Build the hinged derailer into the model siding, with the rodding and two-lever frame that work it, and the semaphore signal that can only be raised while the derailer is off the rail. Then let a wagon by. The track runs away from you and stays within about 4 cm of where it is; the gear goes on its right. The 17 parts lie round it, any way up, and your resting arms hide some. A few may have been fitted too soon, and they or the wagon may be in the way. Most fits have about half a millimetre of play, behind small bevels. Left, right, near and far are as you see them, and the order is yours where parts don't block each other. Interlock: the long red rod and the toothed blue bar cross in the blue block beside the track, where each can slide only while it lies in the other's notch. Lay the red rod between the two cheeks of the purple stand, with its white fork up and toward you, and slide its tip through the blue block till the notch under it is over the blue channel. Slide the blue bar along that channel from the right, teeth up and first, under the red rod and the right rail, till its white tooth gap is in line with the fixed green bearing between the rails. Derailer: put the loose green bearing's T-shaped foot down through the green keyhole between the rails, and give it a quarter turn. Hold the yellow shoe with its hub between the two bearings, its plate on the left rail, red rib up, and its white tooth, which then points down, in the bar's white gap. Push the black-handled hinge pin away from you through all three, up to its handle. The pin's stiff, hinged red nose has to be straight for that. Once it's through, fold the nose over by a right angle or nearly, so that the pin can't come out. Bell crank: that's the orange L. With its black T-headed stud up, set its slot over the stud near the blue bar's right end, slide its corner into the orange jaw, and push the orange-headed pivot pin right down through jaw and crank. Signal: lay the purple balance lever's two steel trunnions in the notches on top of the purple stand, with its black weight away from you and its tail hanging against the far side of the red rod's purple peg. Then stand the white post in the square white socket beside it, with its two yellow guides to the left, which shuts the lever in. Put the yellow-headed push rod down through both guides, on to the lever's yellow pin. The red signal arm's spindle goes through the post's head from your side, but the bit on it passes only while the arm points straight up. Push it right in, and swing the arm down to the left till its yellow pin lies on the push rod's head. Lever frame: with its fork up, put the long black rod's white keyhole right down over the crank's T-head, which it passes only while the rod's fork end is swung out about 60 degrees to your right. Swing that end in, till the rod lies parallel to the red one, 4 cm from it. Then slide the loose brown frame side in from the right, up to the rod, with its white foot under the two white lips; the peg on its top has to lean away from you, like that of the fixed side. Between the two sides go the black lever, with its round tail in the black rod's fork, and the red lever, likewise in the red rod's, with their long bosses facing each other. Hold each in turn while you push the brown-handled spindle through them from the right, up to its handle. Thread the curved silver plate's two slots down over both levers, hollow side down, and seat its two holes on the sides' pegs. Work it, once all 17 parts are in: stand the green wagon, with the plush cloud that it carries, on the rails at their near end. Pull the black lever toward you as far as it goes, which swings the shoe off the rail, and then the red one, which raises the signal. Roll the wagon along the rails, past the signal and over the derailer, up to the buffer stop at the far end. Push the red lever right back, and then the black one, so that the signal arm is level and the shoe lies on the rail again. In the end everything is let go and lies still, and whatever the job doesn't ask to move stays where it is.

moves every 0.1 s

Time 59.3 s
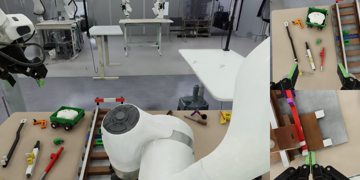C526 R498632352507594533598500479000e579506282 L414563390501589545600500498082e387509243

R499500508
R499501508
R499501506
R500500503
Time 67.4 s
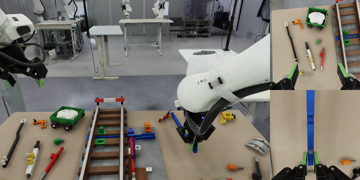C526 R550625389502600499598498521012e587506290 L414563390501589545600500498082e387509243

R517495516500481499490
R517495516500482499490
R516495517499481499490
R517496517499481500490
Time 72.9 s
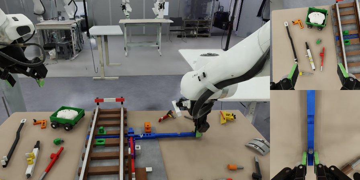C526 R563636422500600500494500600012e581516316 L414563390501589545600500498082e387509243

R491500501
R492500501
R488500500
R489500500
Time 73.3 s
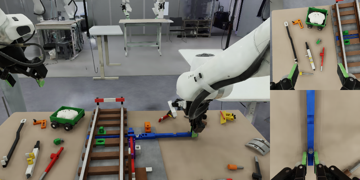C526 R559636421499600500494500600012e580517316 L414563390501589545600500498082e387509243

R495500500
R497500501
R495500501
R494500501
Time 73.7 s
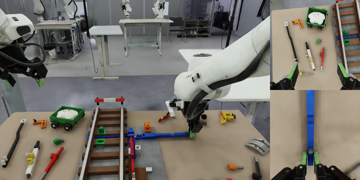C526 R557636422499600500494500600012e580517317 L414563390501589545600500498082e387509243

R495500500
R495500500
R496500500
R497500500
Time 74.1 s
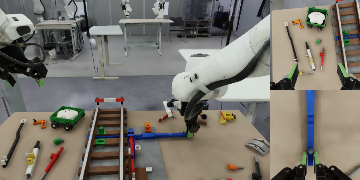C526 R555636421499600500494500600012e579517317 L414563390501589545600500498082e387509243

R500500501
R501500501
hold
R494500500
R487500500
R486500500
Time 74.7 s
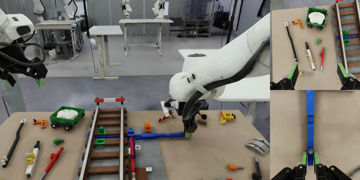C526 R551636421499600500494500600013e578517317 L414563390501589545600500498082e387509243

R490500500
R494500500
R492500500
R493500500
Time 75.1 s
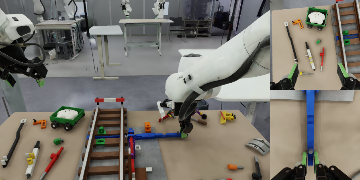C526 R548636421499600500494500600013e577518317 L414563390501589545600500498082e387509243

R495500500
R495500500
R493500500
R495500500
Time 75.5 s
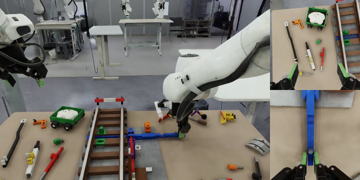C526 R545636421499600500494500600013e576518317 L414563390501589545600500498082e387509243

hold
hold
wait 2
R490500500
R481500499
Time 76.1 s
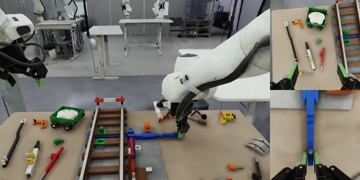C526 R543636421500600500494500600013e576518318 L414563390501589545600500498082e387509243

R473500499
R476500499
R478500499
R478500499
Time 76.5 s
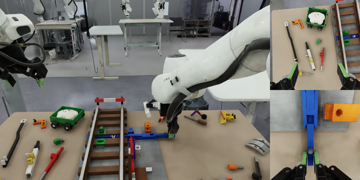C526 R533636420500600500494500600012e573520319 L414563390501589545600500498082e387509243

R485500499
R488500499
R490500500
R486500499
